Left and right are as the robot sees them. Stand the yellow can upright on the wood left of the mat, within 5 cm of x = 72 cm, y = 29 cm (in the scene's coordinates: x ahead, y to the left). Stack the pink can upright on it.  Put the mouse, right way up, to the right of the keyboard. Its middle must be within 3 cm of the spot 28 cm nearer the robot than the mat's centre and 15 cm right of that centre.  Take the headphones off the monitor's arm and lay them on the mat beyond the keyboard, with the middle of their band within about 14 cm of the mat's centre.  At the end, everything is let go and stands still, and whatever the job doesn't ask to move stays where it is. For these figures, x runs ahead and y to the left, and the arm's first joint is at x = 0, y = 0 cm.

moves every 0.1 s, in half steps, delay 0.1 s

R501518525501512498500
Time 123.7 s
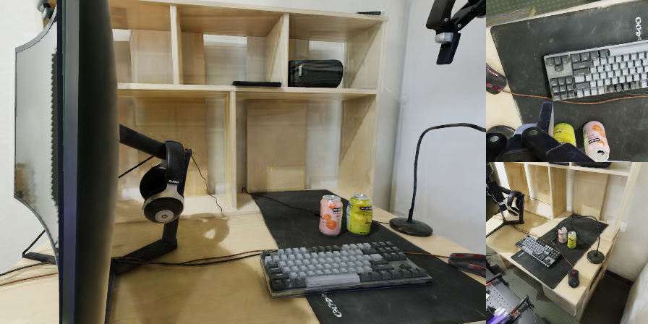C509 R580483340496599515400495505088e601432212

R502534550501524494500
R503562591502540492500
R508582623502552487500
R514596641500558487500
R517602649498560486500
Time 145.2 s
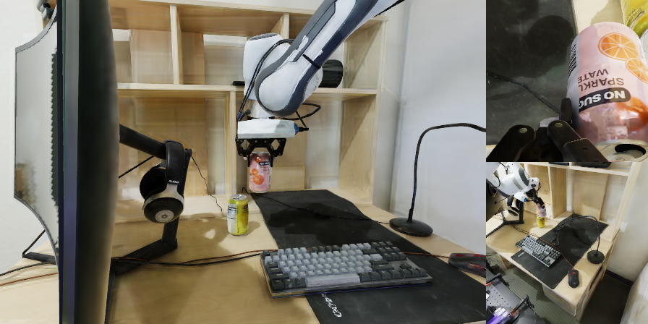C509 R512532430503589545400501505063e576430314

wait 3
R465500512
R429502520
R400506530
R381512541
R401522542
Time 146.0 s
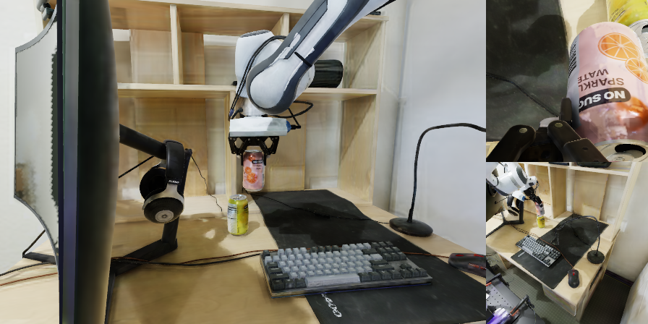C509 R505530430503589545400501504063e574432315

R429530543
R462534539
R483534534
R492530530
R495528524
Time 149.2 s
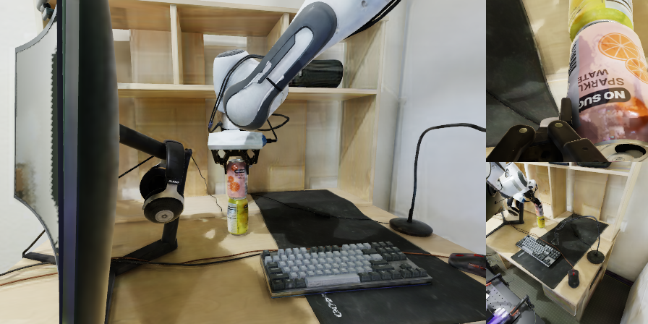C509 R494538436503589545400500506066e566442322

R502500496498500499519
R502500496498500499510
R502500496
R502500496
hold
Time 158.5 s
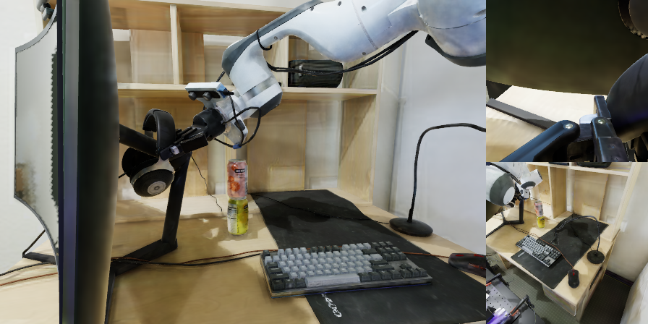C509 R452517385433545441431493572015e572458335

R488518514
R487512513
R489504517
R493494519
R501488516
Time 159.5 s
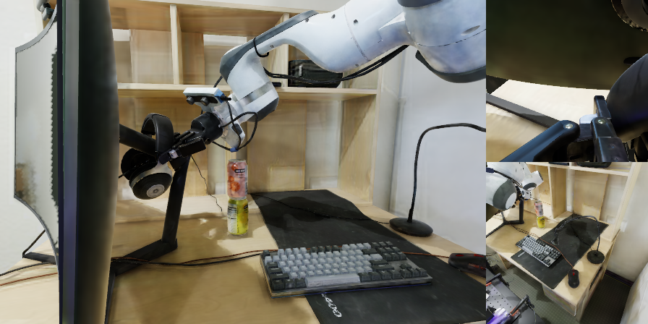C509 R450520387434545440430493571015e570462337

R503502495
R503502495
R503502495
R503502495
R502500496
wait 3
R507486495
R513472491
R525452486
R532436480
R538424477
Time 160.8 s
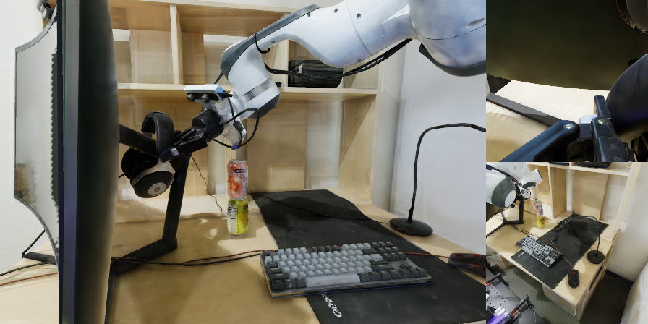C509 R451517386435547440430493571015e571459336

R539416471
R540414469
R542416465
R543416463495500502490
R546414462495500502490
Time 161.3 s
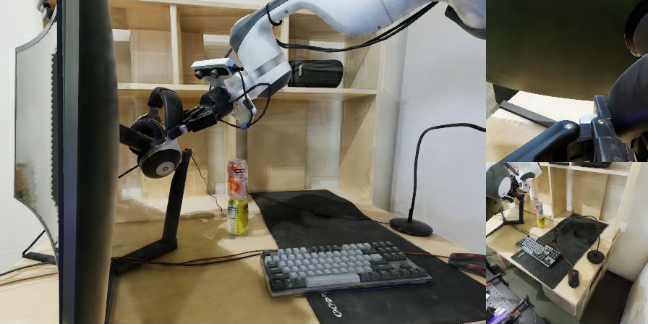C509 R458504383435548441430492571015e577448331

R551402461495500502490
R557388462495500502490
R581398491511504501490
R601412522527506500490
R622442559544506497490
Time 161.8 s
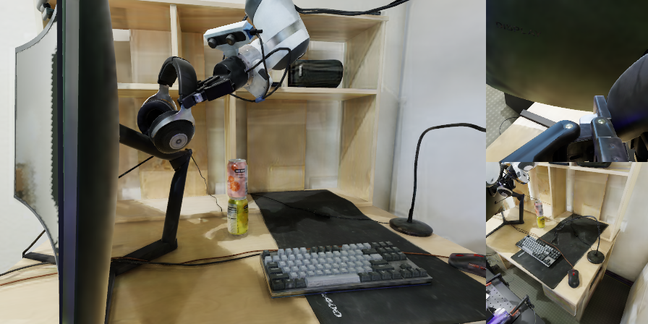C509 R469487380435550442430491571015e583437323

R637468584554502496490
R647498600559498489490
R645516608563496487490
R641532611564494483490
R637540611568492480490
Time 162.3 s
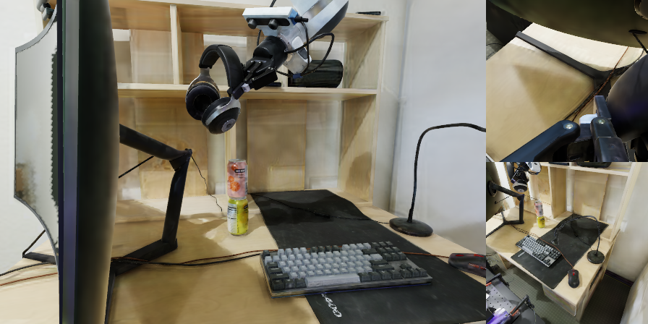C509 R495483397439570463430473566015e589428314

R633550605570492477490
R633558600571492475490
R633572591570492472490
R632582584571492471490
R628598575570490468490
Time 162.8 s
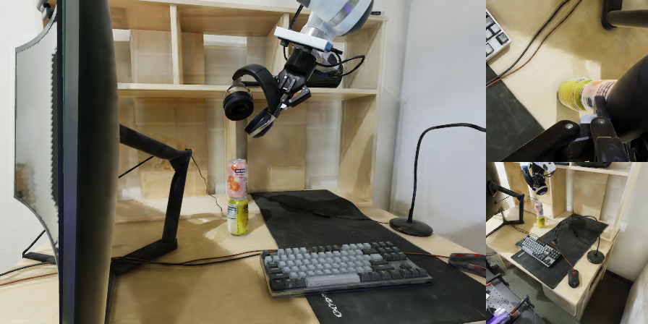C509 R521495417452588495423461550015e591423307

R625608567569490465490
R618618559565492463490
R612624554561492463490
R603628549557492462490
R592632548555492462490
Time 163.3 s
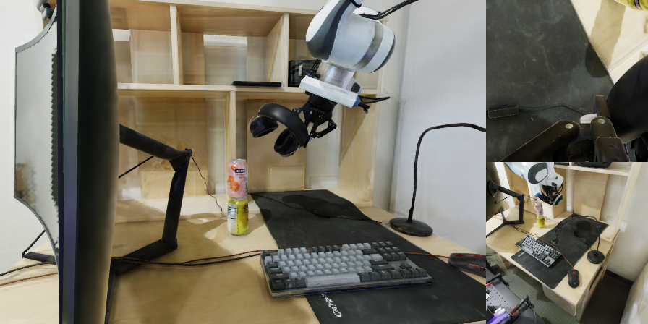C509 R545518431473591531413463532015e592421303

R574632548551492465490
R555630547544494471490
R523594538531494482490
R512586539529494483490
R512580544528494480490
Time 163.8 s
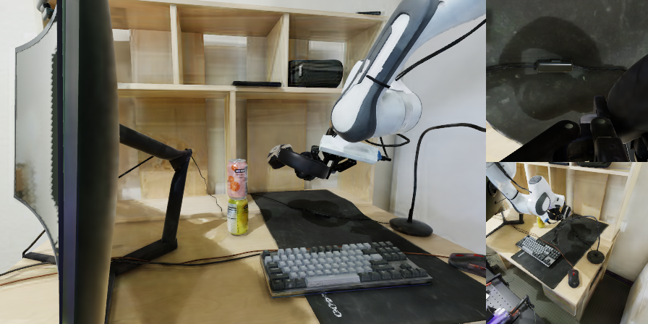C509 R563542436491584554406476523015e587427312

R522602549533496470490
R526630551538496461490
R521640551538496452490
R513640554538494447490
R495608554530490457490
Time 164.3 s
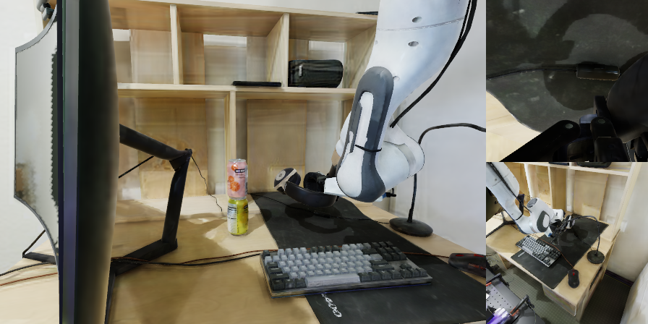C509 R573562438508575565403490523015e564442320

R483578556525486468490
R480550553519488480490
R487530549514490489490
R487516543512492495490
R487510536509494496490
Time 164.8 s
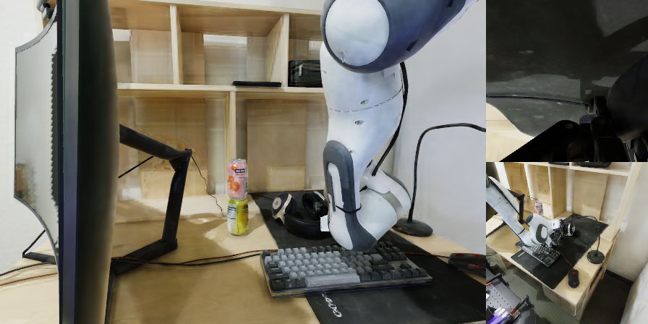C509 R573577441518568571402504521015e545464323

R485506530508494497490
R484504528507494499490
R483504525507494499490
R483504525507494499490
R483504525507494499490
R483504525507494499490
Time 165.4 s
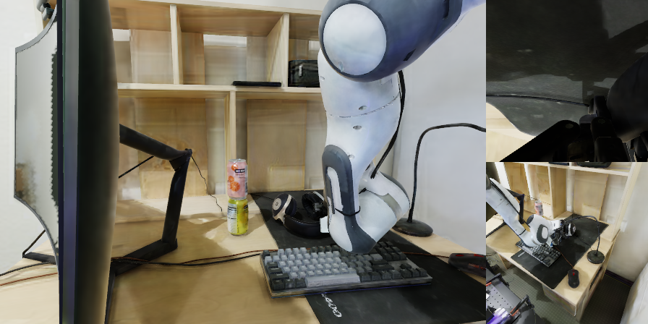C509 R573578442518567572402505521015e544466324

R487504522507494499490
R492504516505496498490
R496504509
R498502504
hold
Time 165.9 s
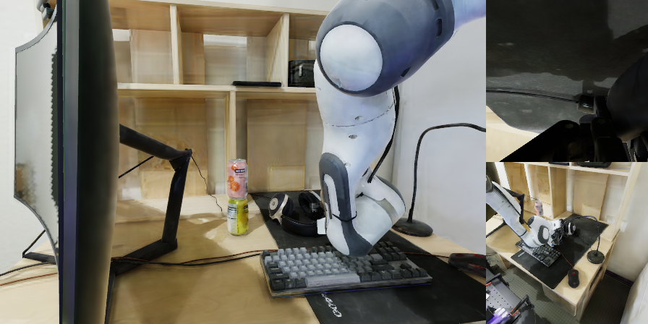C509 R571578446517564575402504518015e543469325

R502500496
R503500495
R503500495
R503500495
R503500495
R503500495
R503500495
R503500495
R503500495498500499530
R503500495497500501530
R503500495497500501530
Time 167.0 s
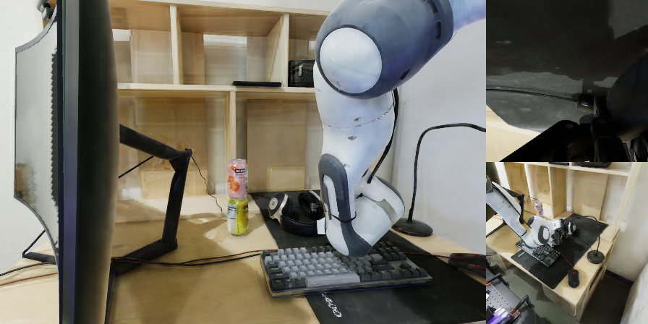C509 R571578446517564575402504518019e543470325

R501500494497500501522
R498502495497500501512
R496502494
R496502494
R496504494
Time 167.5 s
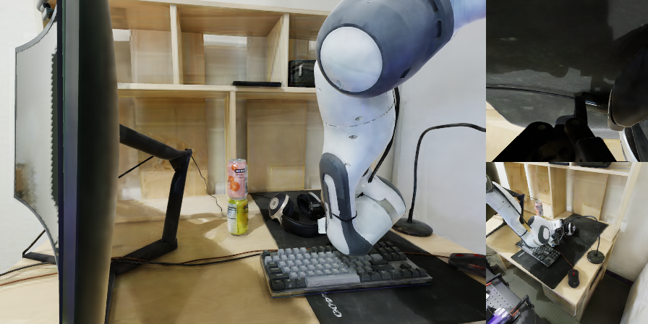C509 R572578446517564575402505518044e544469325

R496504496
R496504496
R496504498
hold
hold
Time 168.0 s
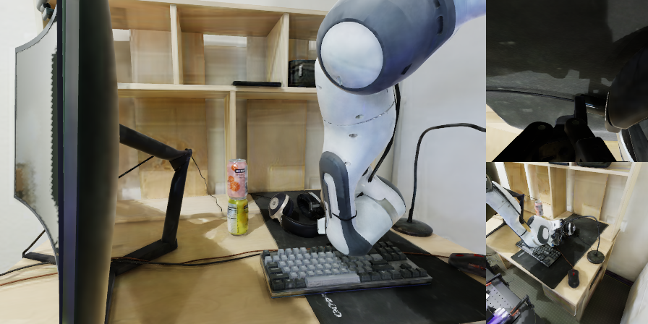C509 R571578445517565574402504518044e544469325

R498484490
R497466483
R495440466
R490418453498500499500
R496416445481494493500
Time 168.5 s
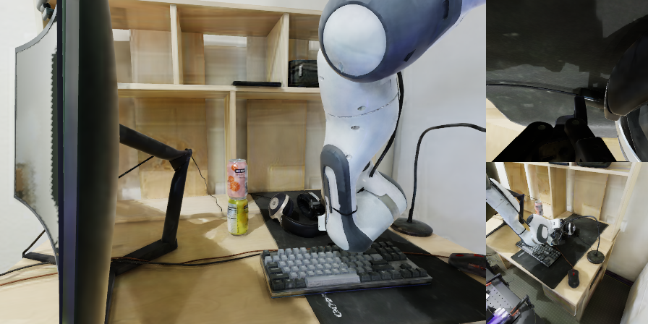C509 R571574444516565574402504518044e545464323

R505424440462488486500
R525434437449482481500
R544434435443480480500
R560444429440476481500
R564454427439476483500
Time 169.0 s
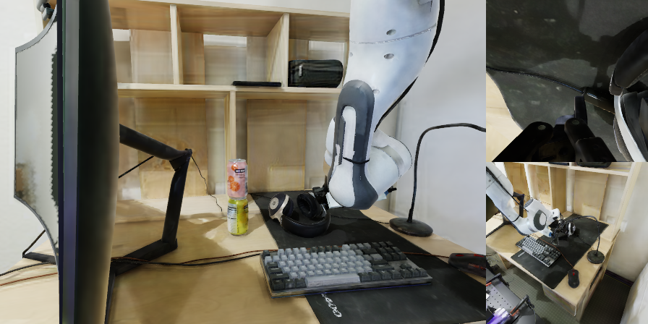C509 R573564434519581556402519505044e556443316

R569466425438474485500
R572480424438476485500
R575500426439476483510
R579514432437476482510
R583532437437478482517
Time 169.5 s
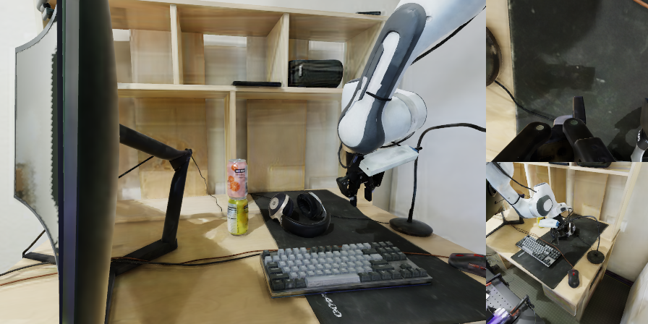C509 R588557419522595523406527478050e578427311

R583542441437478482509
R585550446437480482516
R588560450437482482509
R593568457437482482516
R598574460436482481509
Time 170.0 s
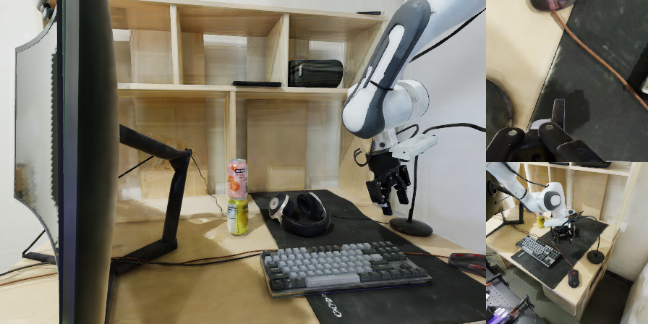C509 R605558404533594488416524451073e583428313

R606574462437480479514
R610572463437480478507
R604566467442480478505
R598558471445482479500
R579550481457486483500
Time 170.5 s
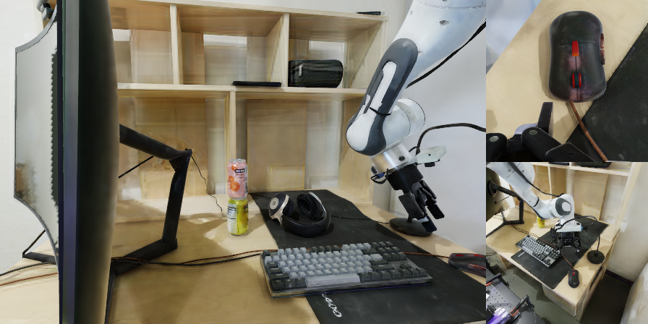C509 R624565392546579459427507432088e584438324

R563542491467490486500
R541536503481496488500
R523530512491500491500
R513526515497502492500
R508524515500502491500
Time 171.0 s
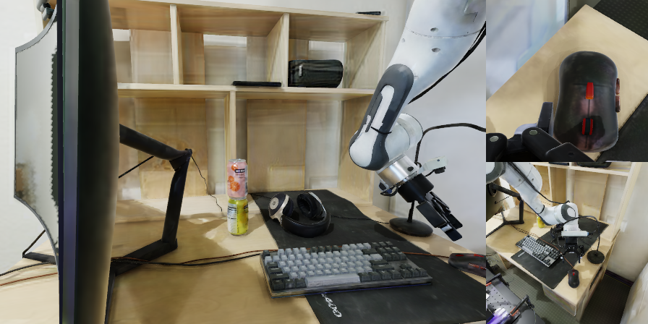C509 R633568388552569450432498427088e584445330

R507526513500502491500
R506528510500504491500
R507526508499504493500
R504522504499504493500
R501516503501504494500
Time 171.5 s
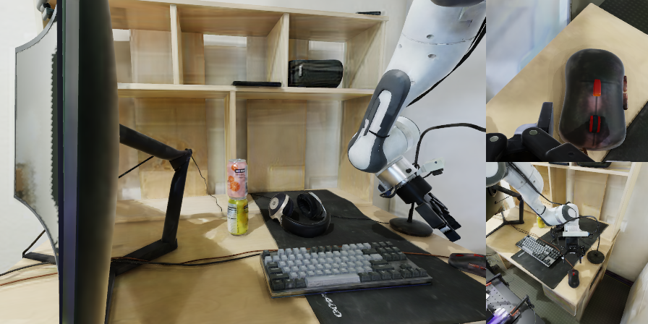C509 R634569389554567449432499427088e584447332

R497506501
R496500500
R495494497
R496494496
R496496494
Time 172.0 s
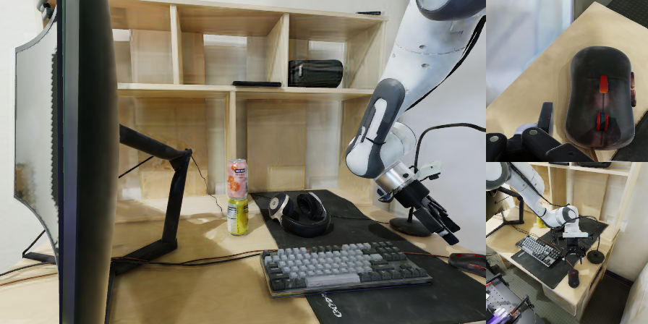C509 R634571390556566449432501427088e582450333

R496498494
R496498494
R496498496
R497498496
R498498495
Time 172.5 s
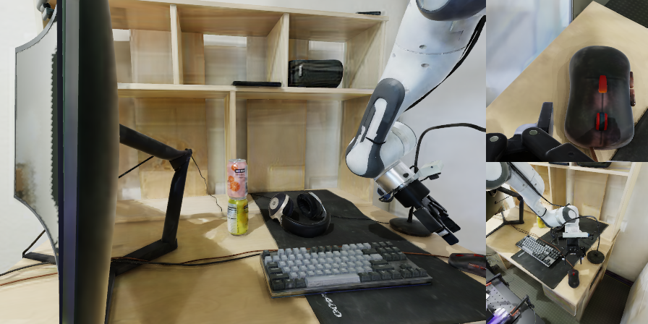C509 R634571390555566449431501428088e582450333

R498498495
R498498495
R498500495
R500500496
hold
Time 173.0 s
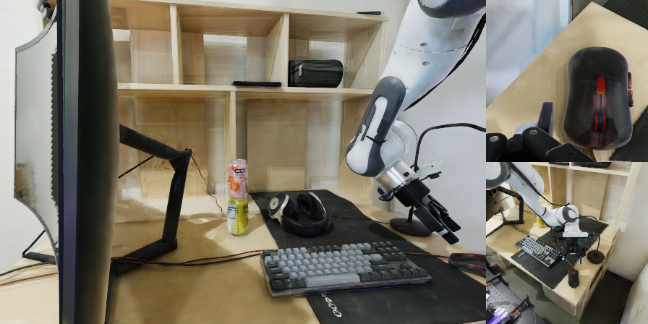C509 R634571390554566449431501428088e582449333

hold
hold
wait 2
R515522492499502502500
R531542482499506502500
R543558472501506503500
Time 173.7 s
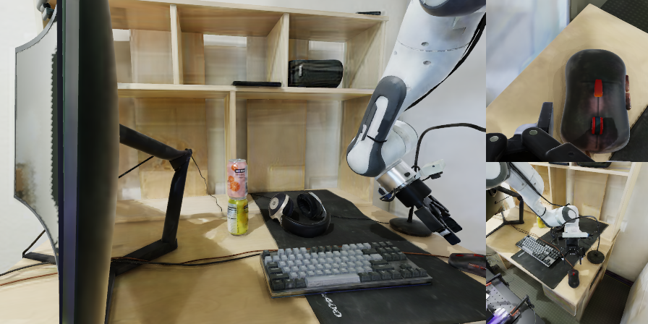C509 R635571388554566448430500428088e583449333

R550570467
R545568469
R536558473
R525542486
R518528496
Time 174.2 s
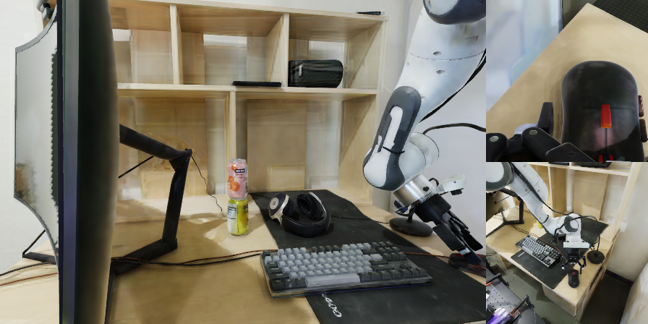C509 R641580381551567446428498430088e586450334

R513518504
R512514508
R512512508501498494500
R512512508501498494500
R512512508501498494460
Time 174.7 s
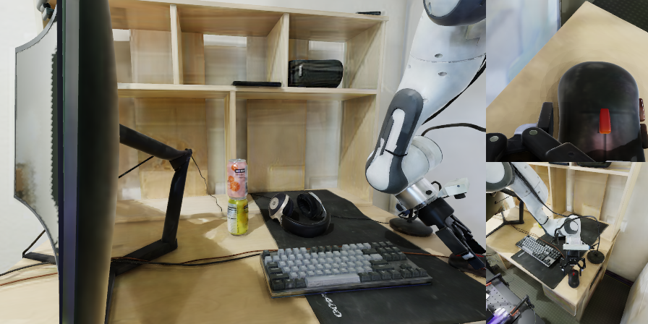C509 R642581380550568446428498430088e586451334

R512512508501498494460
R512508508501498494460
R511504510500498496460
R507500508502500496460
R505498507501500498460
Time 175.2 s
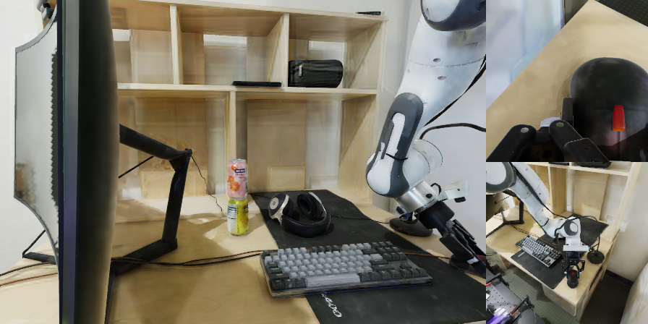C509 R643583381552567447429500430062e586452335

R502498505501500498460
R501498503500500500460
hold
hold
hold
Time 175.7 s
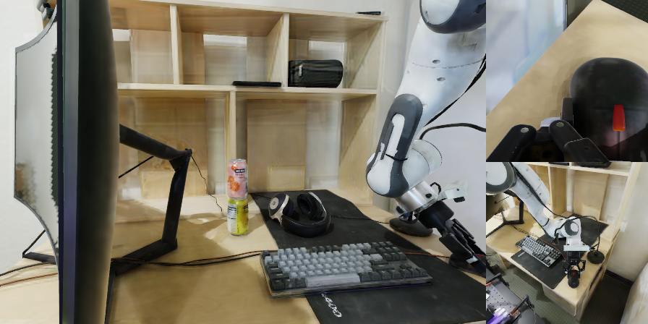C509 R643583382552567447429501430062e586452335

hold
R498480499
R496462498
R461458489498518499490
R421456478497536501490
R389466471499550502490
R371478471500556504490
R386486474500550504490
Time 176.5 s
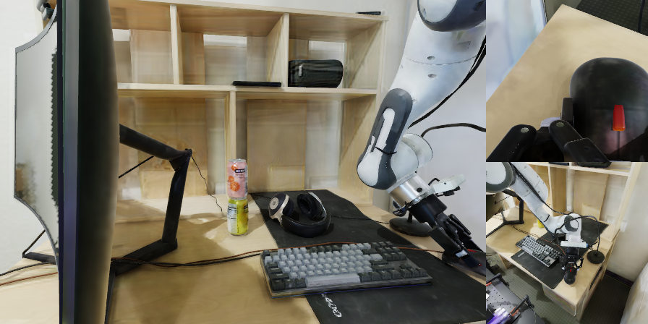C509 R635579380545566440419502442062e585452335

R406490478500542504490
R441492484500530504490
R463494488497520505490
R476494490497512505490
R481496493497510505490
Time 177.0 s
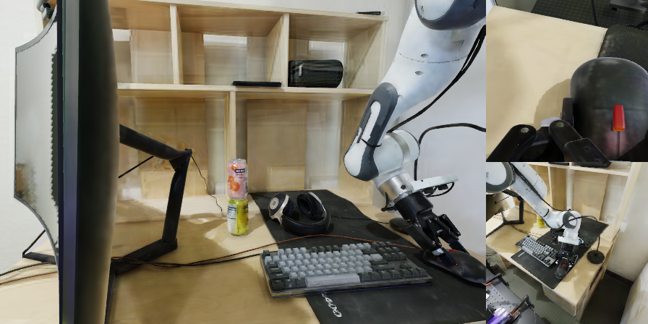C509 R624578378534566433410503457062e584452335

R483496494497508505490
R483496494497508505490
R487498496499506506490
R490498497
R495498497
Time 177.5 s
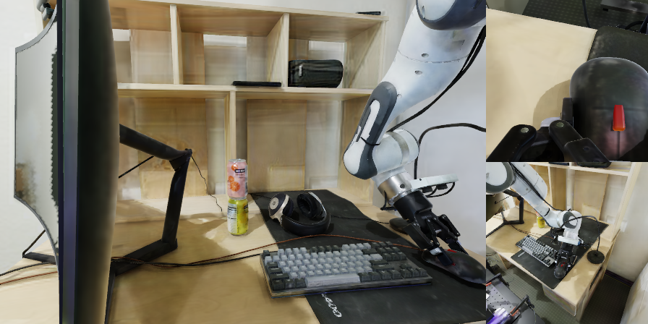C509 R622578377530566432408501460062e584452335

R496498498
hold
R498496499
hold
hold
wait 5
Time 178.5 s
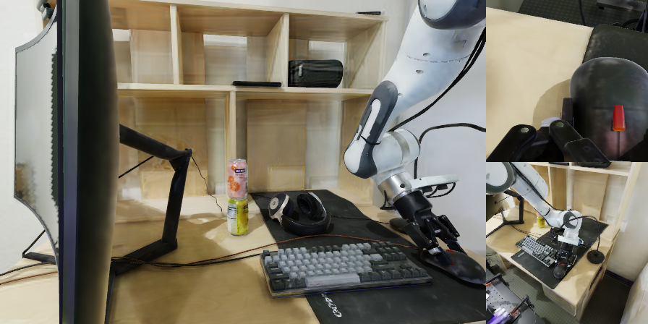C509 R621578377529567432408500461062e585452335

hold
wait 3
R500514496
R502524496
R501532498
R501538503
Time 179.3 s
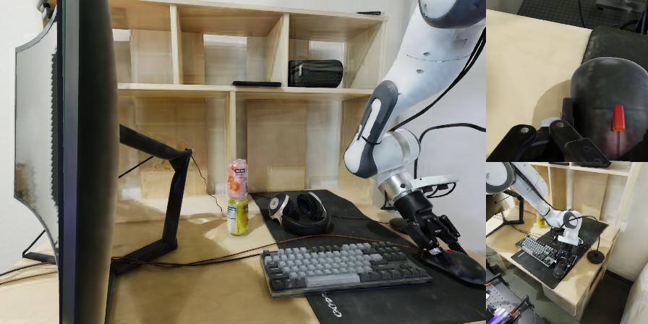C509 R621578376529566431408500461062e585452335

R502536505
R503532508
R503526508
R504522511
R504522511503500499518
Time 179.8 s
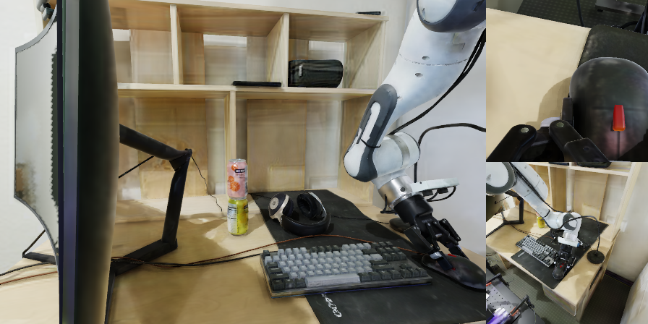C509 R621580375529566431408499461061e585453336

R504522511503500499518
R502520510503500499518
R502516510503500499513
R501510507
R501504507
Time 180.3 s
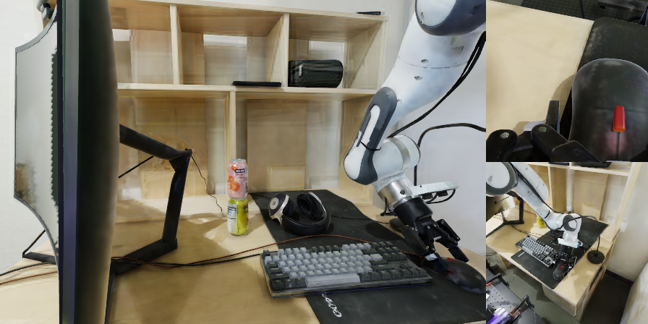C509 R621582376530567432408500460080e585454336

R500500504
hold
hold
hold
hold
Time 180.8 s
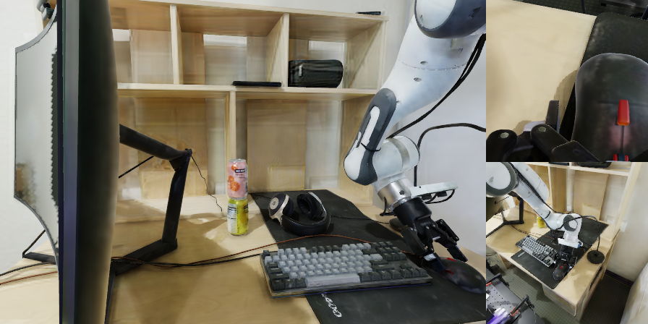C509 R621582377530567432408500460080e585454336

hold
R496486509
R490472520
R483450534
R477432546
R476426548
R477426546
R482440536
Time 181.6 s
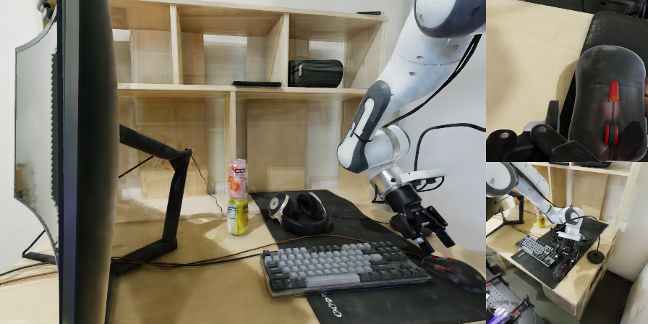C509 R618575384530567432408501461080e585455336

R485452526
R491468513
R494480504
R496488498
R497492496
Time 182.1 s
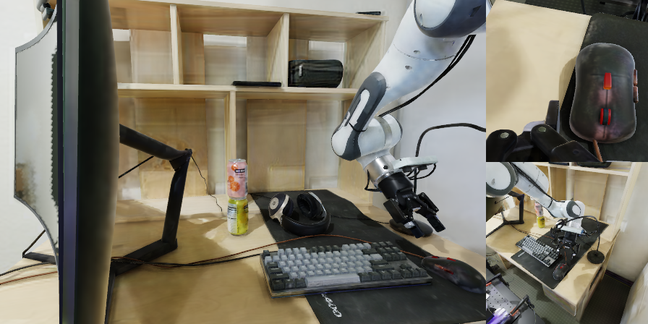C509 R617568389530568433408501461080e585455336

R497492496
R497492496
R499494497
R498496499
hold
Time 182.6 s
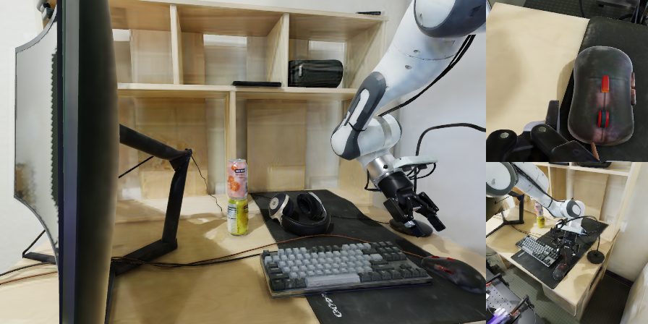C509 R616567389529567432408501461080e585455336

hold
hold
hold
hold
hold
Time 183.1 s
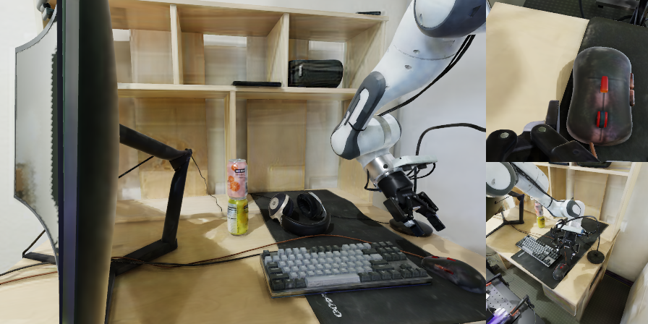C509 R616567389529567432408500460080e585455336

hold
hold
hold
hold
hold
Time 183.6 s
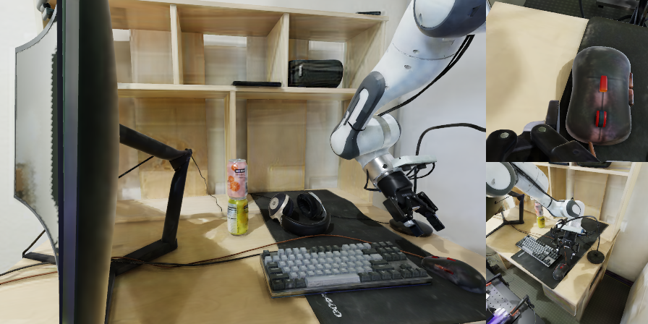C509 R616567389529567432408500460080e585455336

hold
hold
hold
hold
hold
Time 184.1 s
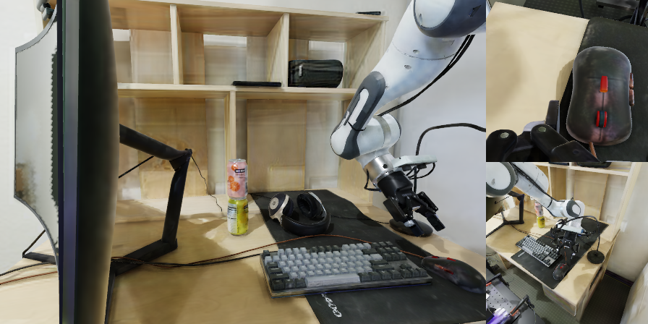C509 R616567389529567432408500460080e585455336

done
